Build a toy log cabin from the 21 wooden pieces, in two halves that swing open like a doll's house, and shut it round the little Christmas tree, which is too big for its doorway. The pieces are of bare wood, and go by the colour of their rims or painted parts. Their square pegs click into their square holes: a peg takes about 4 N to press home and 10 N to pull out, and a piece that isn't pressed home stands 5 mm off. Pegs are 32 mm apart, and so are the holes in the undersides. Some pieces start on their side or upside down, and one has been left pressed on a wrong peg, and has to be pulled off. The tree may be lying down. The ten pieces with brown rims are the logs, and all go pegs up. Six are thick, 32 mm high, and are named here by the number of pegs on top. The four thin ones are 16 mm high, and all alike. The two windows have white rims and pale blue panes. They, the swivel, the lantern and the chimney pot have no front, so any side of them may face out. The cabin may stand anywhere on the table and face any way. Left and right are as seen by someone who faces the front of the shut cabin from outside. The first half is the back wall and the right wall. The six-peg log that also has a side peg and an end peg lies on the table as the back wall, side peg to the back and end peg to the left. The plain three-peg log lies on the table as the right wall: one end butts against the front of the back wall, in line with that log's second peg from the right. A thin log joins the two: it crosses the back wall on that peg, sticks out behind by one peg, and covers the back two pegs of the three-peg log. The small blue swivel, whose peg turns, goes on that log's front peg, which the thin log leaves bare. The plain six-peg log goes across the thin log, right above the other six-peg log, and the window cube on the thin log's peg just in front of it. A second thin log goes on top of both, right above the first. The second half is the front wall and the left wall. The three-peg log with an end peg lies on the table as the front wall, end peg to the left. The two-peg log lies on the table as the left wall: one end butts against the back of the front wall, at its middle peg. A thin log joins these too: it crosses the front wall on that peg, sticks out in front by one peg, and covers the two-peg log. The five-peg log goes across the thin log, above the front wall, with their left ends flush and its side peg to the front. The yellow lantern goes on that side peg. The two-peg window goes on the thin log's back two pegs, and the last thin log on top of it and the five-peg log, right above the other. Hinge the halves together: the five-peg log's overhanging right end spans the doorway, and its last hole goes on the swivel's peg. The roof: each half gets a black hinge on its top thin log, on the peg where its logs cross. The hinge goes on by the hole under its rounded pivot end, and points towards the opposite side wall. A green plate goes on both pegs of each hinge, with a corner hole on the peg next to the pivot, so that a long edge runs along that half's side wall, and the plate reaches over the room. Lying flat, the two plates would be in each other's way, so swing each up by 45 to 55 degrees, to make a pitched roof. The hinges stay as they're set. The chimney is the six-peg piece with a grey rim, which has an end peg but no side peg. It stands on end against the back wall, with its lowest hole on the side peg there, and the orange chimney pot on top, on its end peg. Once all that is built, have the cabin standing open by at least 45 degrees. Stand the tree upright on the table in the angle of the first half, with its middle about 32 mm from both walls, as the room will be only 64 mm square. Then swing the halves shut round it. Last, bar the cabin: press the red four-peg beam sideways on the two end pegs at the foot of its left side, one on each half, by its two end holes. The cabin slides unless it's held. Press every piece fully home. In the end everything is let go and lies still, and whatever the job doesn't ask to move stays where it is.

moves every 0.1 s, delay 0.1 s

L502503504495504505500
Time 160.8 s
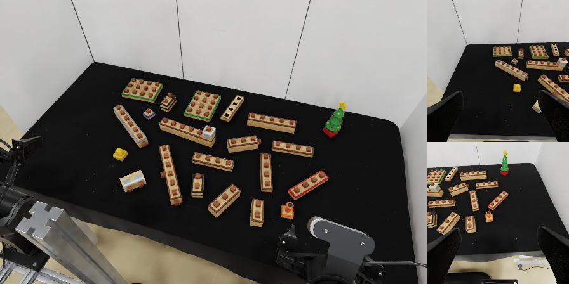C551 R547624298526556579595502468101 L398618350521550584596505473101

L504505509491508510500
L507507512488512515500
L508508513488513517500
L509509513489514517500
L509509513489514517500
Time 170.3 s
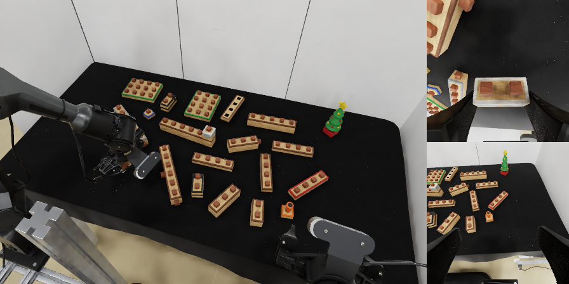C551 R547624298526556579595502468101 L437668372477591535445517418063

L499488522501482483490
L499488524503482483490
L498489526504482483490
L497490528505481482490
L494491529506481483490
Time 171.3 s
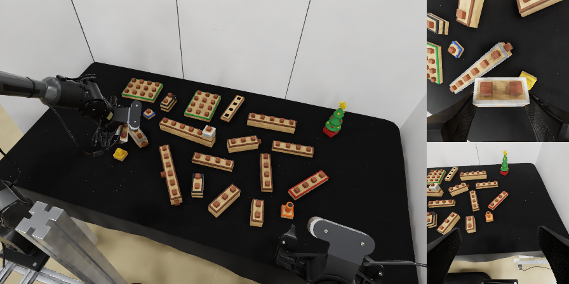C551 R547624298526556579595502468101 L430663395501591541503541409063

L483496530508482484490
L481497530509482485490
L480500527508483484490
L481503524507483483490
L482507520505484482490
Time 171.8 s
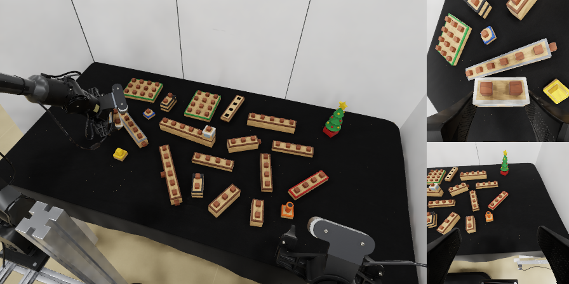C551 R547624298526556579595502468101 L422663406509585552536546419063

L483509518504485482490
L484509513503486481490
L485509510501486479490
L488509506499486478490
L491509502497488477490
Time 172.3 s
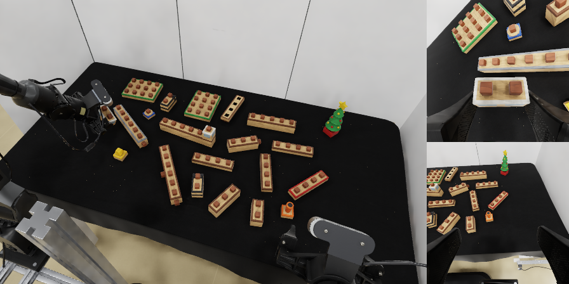C551 R547624298526556579595502468101 L414668411521578559564534432063

L493509499497489478490
L494509497496490478490
L495511496496490478490
L496513494495491478490
L498515496497493485490
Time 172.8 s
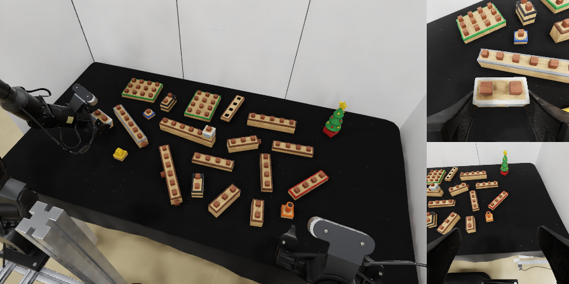C551 R547624298526556579595502468101 L411672409535573559580510440063

L499514499498496491490
L499513501499498497490
L499510502
L497510503500498499490
L497510503
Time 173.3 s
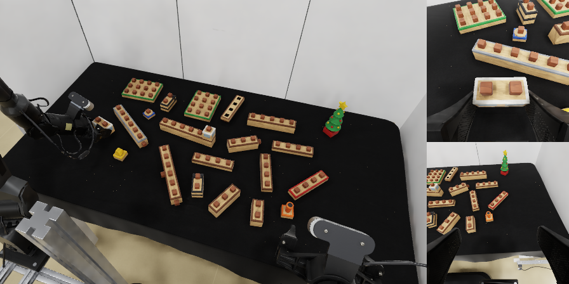C551 R547624298526556579595502468101 L412677407539571558581502442063

L497510502
L498509502
L498506502
L498503503
L498502503
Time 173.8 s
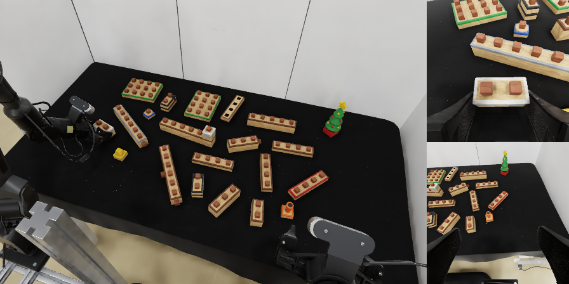C551 R547624298526556579595502468101 L412679407539571558582502442063

L498501502
L498501502
L498501503
L498501502
L499501502
L499500502
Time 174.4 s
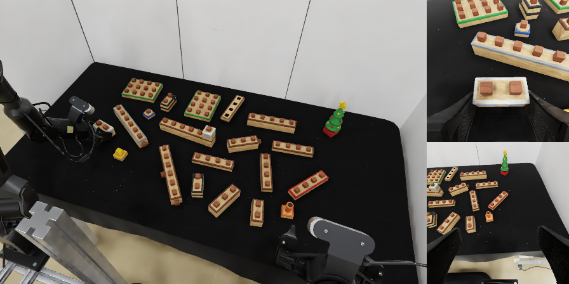C551 R547624298526556579595502468101 L411680407539571558582502443063

L499500502
hold
hold
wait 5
L500503500
L500506499500499499490
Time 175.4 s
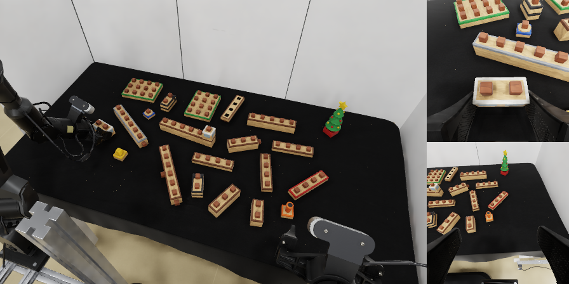C551 R547624298526556579595502468101 L411680408539571558582502443063

L500508499
L501506500
L501506500
L501504499500500499507
L501503499
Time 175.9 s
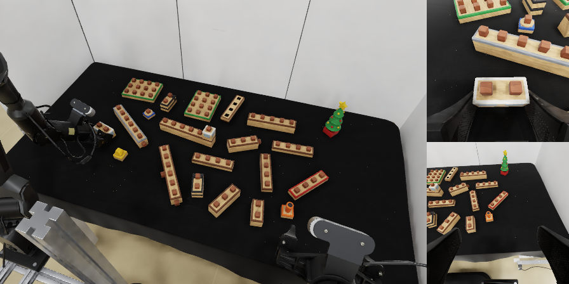C551 R547624298526556579595502468101 L411683408538571559583501444063

L501501499501500500514
hold
L501501499500500500512
L502501498
L502501498
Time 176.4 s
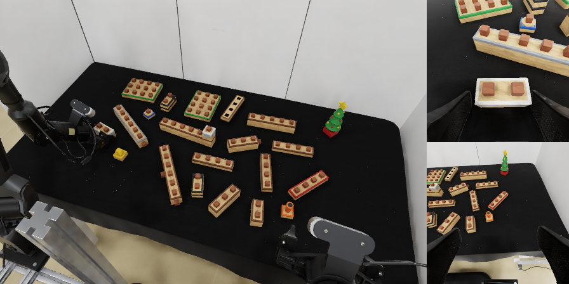C551 R547624298526556579595502468101 L410683408538571559583502444079

L502501498
L502501498
L501500498
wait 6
L497491496501500499500
L493483491
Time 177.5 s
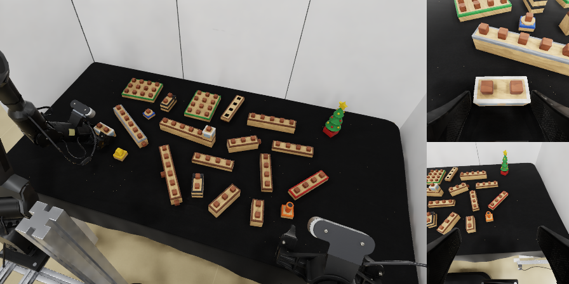C551 R547624298526556579595502468101 L410683407538571559583501445080

L484472488500498501500
L476465487500496504500
L473470502498490509500
L473478517497485512500
L481481530496480511500
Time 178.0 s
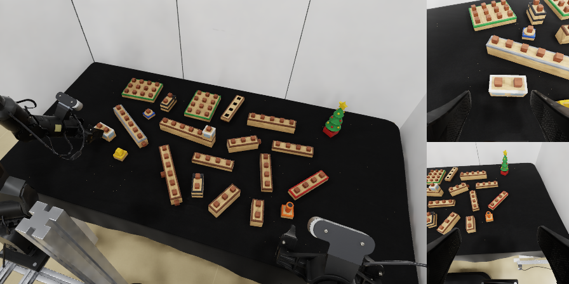C551 R547624298526556579595502468101 L403671407526574562588508453080

L489479537496478509500
L505478533493477504494
L517479526491477501494
L528483514489479497490
L534486505488482495493
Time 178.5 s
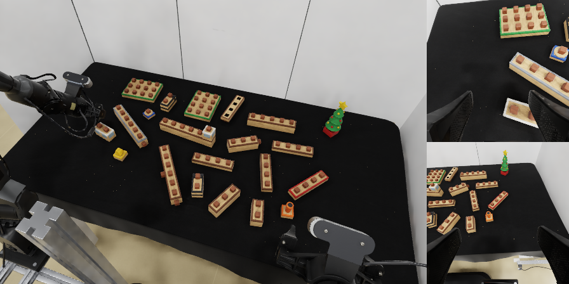C551 R547624298526556579595502468101 L408664419506581559597508479070

L530491498489487494500
L532495492488489494493
L535498489488491495493
L538499488487491494500
L538500484487491494493
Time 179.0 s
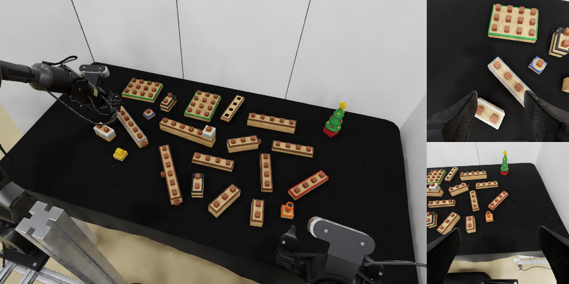C551 R547624298526556579595502468101 L422662416506587548600499491062

L538500481487491495493
L538501479486492495500
L526501486490494497500
L525501484490494498500
L528502480489494499500
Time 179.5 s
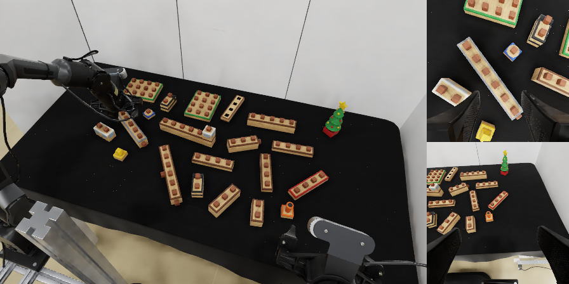C551 R547624298526556579595502468101 L437663409508594534600492501055

L534502475488493498500
L524501482491494499500
L523502480491494500500
L525502477490494501500
L530503471488493501500
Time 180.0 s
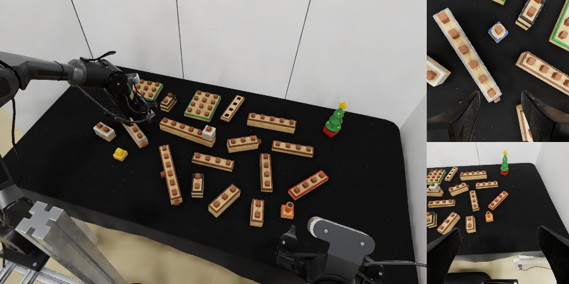C551 R547624298526556579595502468101 L449664400507597523599490510055

L521501479491495501500
L520501476491495502500
L522501473491494502500
L527502467489493503500
L518501475491495503500
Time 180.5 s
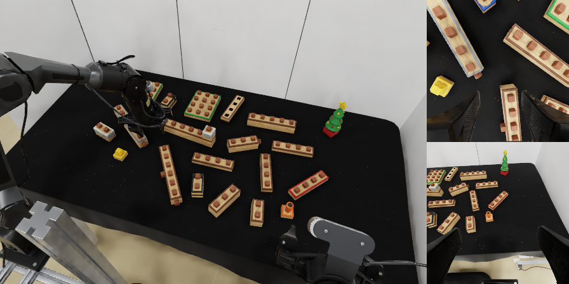C551 R547624298526556579595502468101 L458665391505599513598492517055

L515502475492495504500
L514503475493495504500
L516504474493495504500
L514503476493496504500
L510502482494497503500
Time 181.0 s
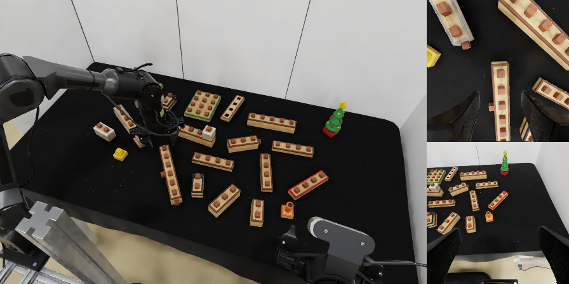C551 R547624298526556579595502468101 L465667380501600504597498524055

L505505488496498502500
L502508493497499502500
L501509496
L500509497
L500509497
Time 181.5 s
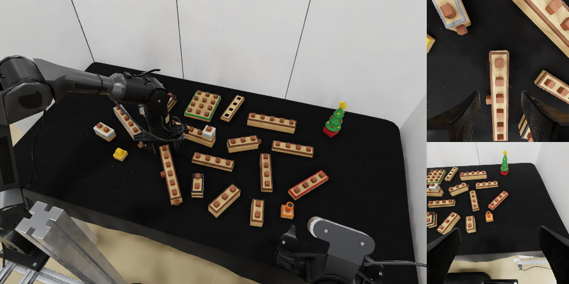C551 R547624298526556579595502468101 L466670378499600501597500525055

L501509497
L501510496
L501507497
L500504497
L499502498
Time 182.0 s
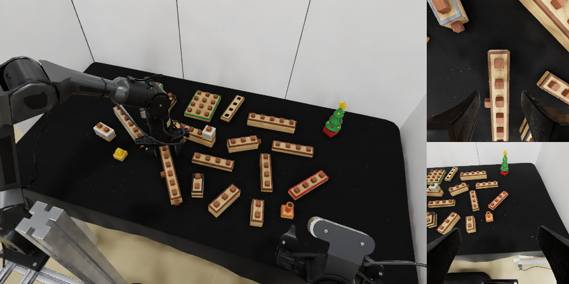C551 R547624298526556579595502468101 L466673378499600501597500525055

L499501498
L500501498
L500501498
L500501498
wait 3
L500508500
L500515500
L500518499
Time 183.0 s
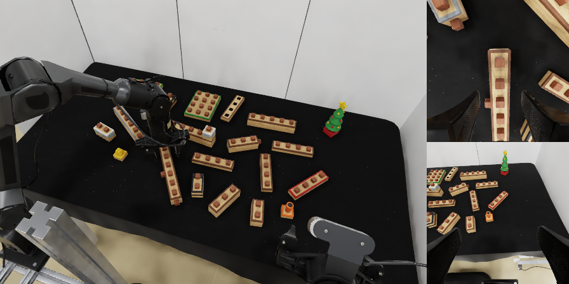C551 R547624298526556579595502468101 L466675377498600500597502525055

L500515499
L500512500
L500510501
L500510501
L499510501
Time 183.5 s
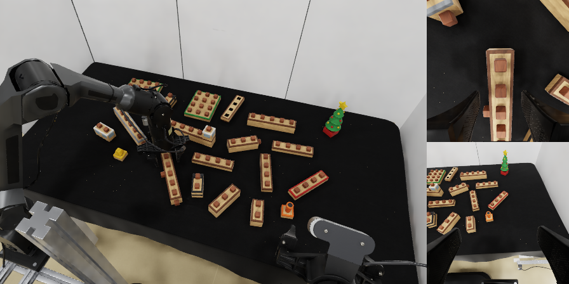C551 R547624298526556579595502468101 L466680377498600500597502525055

L499509501
L499508501
L499508502
L499505502
L498503502
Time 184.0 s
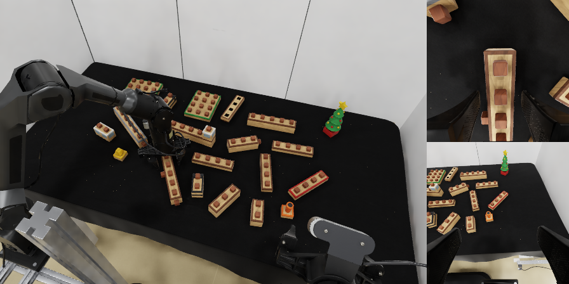C551 R547624298526556579595502468101 L467683377499600500597501525055

L498501501500499500460
L498501501500499500460
L498501502501499500460
L498501502501500500470
L498501502500500500470
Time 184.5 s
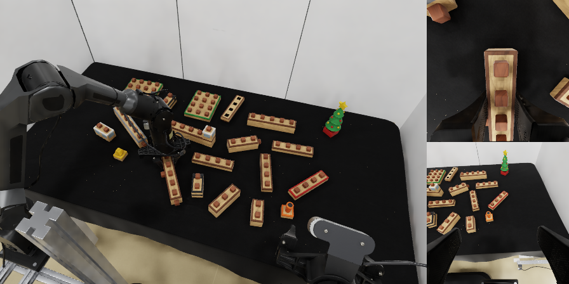C551 R547624298526556579595502468101 L467683377499600500597501525031

L499501501500499500470
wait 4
L500490501
L500480501
L499467501500505500490
L498456502501511500490
L498461503501518500490
L497471503501522500490
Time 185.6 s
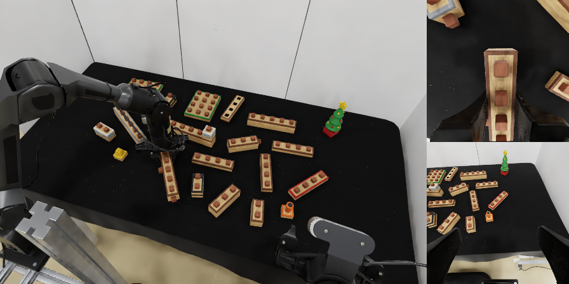C551 R547624298526556579595502468101 L466674377499600500599501515031

L496482503500524500490
L496487503500525500490
L496489503500525500490
L496489502500525500490
L495490501500525500490
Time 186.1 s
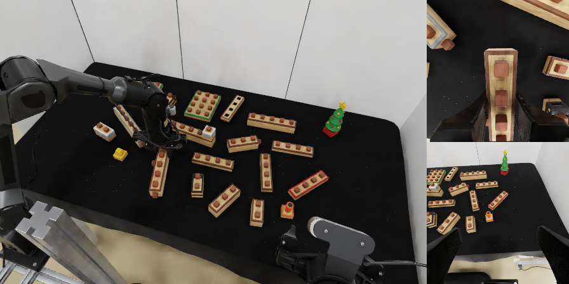C551 R547624298526556579595502468101 L464672378499600501599501485031

L494490500500526501490
L494491500500526501490
L494492500500525501490
L494497501500525500490
L494502501500525500490
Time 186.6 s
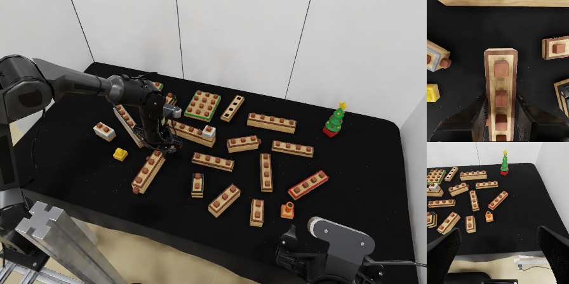C551 R547624298526556579595502468101 L461673378498600500587502450031

L497506502500518500490
L500507502501511499490
L502507502501505499490
L502507501
L502507501
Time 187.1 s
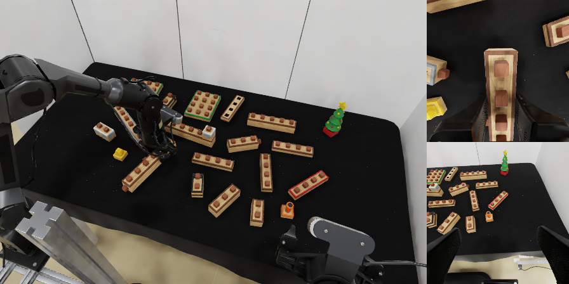C551 R547624298526556579595502468101 L461677378498600500580502441031

L501506501
L501506501
L501505501
L501503501
hold
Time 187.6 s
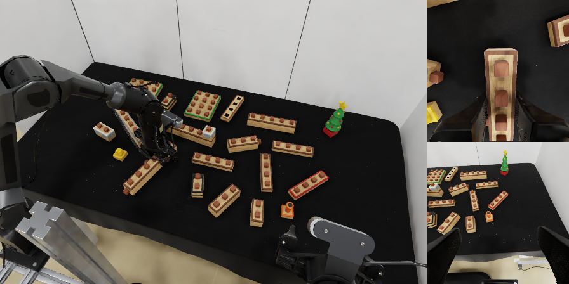C551 R547624298526556579595502468101 L461680378498600500580502441031

L501498501
L501497501
L501497501
L501497501
L501497501
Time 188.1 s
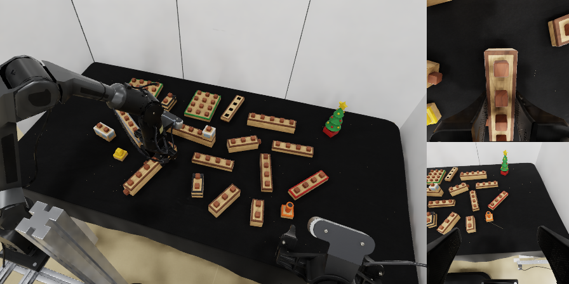C551 R547624298526556579595502468101 L461680378498600500580502440031

L501498501
L501498502
L502498502
L502498501
hold
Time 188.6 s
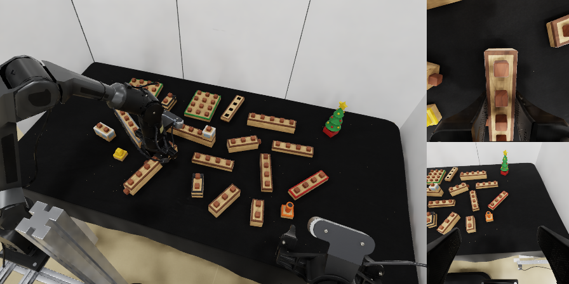C551 R547624298526556579595502468101 L461680378499600501580501439031

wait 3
L499503500
L499506500499501500490
L500509499
L500509499
L500509499
L500509499
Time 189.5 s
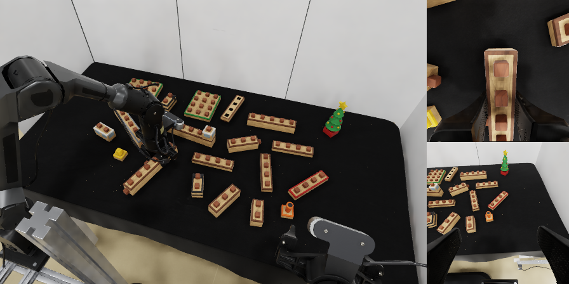C551 R547624298526556579595502468101 L461681378498600500579502438031

L501509499500500499507
L500509499
L500508498500500499514
L499506498
L499506498499500500494
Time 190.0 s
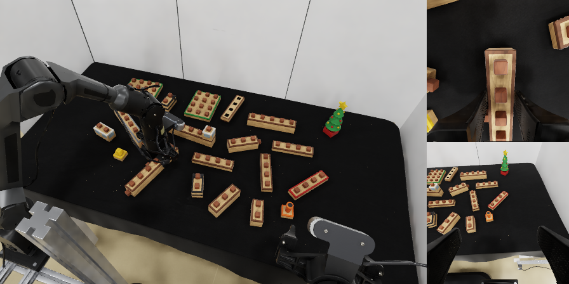C551 R547624298526556579595502468101 L461682379499600501579501438041

L498506497499500500487
L498506497499499500493
L499505497
L500503498
L500502499
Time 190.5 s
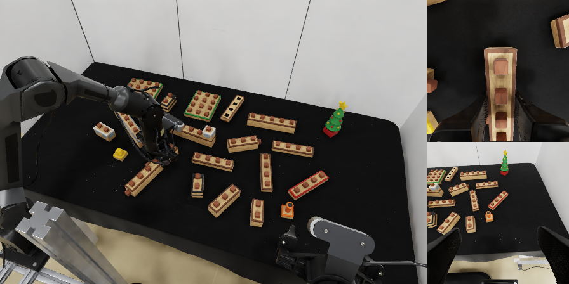C551 R547624298526556579595502468101 L461683378499600501579501438031

L500501499500500500517
L500501499500500500517
L500500499500500500509
hold
hold
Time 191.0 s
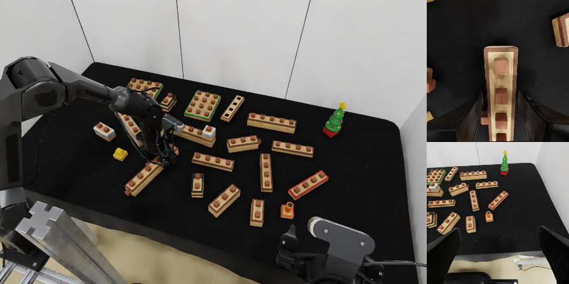C551 R547624298526556579595502468101 L461683378499600500579501438048

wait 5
R499494506495494498500 L501489501
R497488512490489496500 L501478502
R496485516488486495500 L499465504501499499500
R496485517489485494500 L497455506
R497487516491487494500 L496455506502499498500
R496488517492487494500 L488458509503497496500
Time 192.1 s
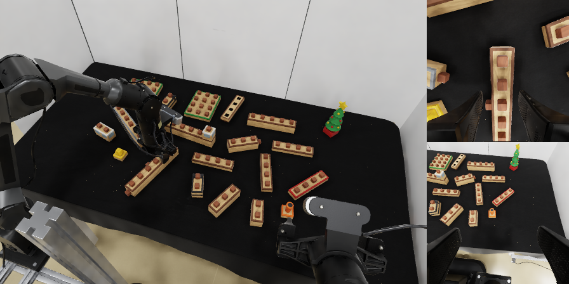C551 R545620303516566574599494484101 L460672380500600502580501439048

R497489518492488494500 L482460511504496495500
R496489519493487495500 L477461513505495494500
R496491514496491496500 L481473507503496496500
R496492515496491496500 L478476507504496496500
R497492518495491495500 L473476508505495495500
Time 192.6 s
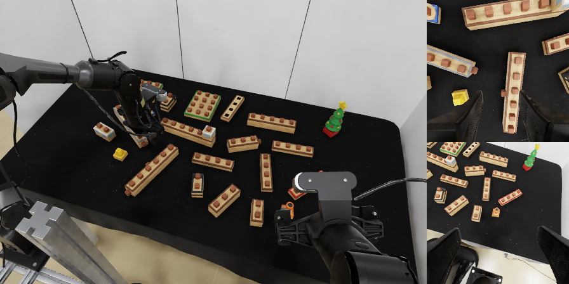C551 R543618309510573568599487500101 L453659385507599509584498445048

R494491522494488496500 L468472509507494494500
R495493518496491497500 L477478508506495495500
R493494518496490497500 L477479508507495495500
R492495520495489496500 L473478508509494494500
R492494524495488495500 L468475508511493493500
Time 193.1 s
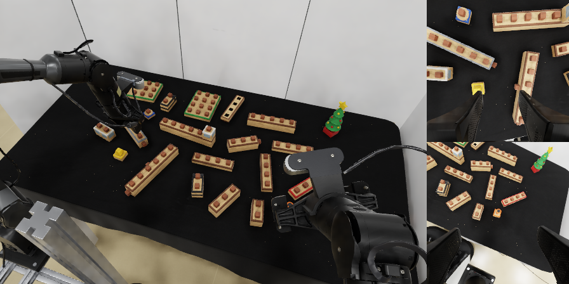C551 R540616316503579561597483517101 L439650388513597519589497454048

R495495519497491496500 L477480507509495495500
R495496519497490496500 L476481505509495495500
R493498522495489495500 L471480503511494495500
R490498526494487495500 L465477502513493495500
R487500528494486495493 L463477500515492495500
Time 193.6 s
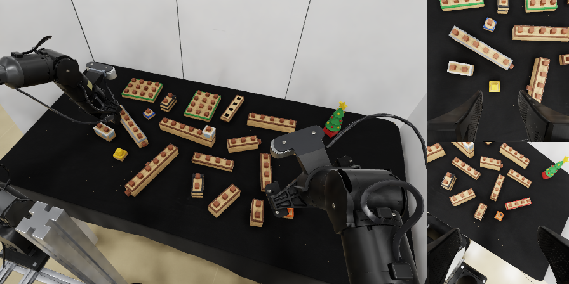C551 R538617323499584555593481531101 L428643389516594531592497462048

R486501529494485495493 L463478498515491496500
R486502527495486495500 L466480498514492496500
R484505528495485495500 L466481495515492497500
R482507529494484495500 L464482493517491498500
R484506526495486495500 L470485493515492499500
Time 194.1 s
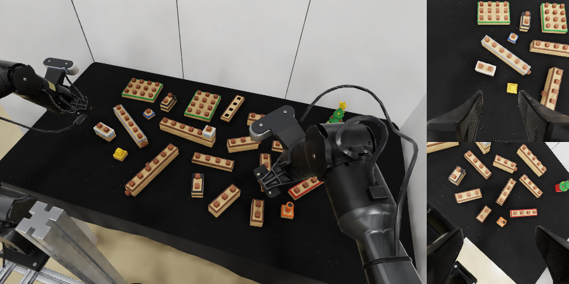C551 R532619333495589545583479551094 L412636386515585551597499474048

R481509527494485495493 L472486492514492500500
R477512530494483495493 L471486491515492501500
R482510524496486496500 L478489493512494501500
R480513523495486496500 L489492497508497500500
R477515524495485495500 L497494501504499500500
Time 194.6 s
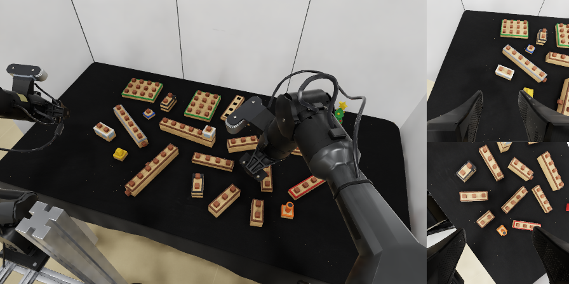C551 R523626343493594532568481571088 L401633382508576564599502485048

R479513522496487496500 L500495502503500500500
R478517521495486496500 L501495502
R476519522495484496500 L500495502
R477518520495486496500 L500495502
R476521518495485496500 L500496502
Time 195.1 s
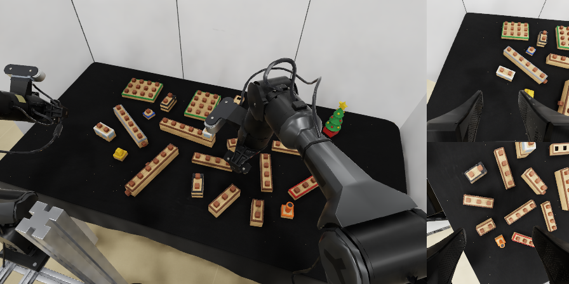C551 R515633349493597523553485583088 L401633382508575565599502485048

R474523518495485496500 L500497501
R475523516496486497500 L500498501
R474525515496486497500
R473527514495485496500
R474526513495485496500
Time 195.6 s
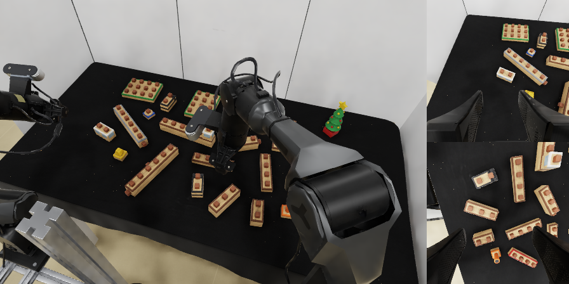C551 R505644355495599513535490593088 L401632383508575566599502485048

R474528510495485497500
R474530509495485497500
R474530508495485497500
R475532506496486497500
R478530504496488498500
